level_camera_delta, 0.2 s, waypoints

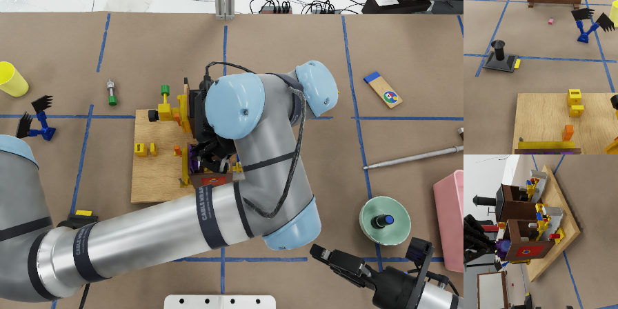R 177 621 22, -77 43 47, 36 90 -22, 27. L -71 603 225, -63 78 -4, -6 0 100, 14. Camera 796, 1 94 35, 100 -1 0

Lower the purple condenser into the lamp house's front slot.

R500499499500500500501 L500506500500500500486
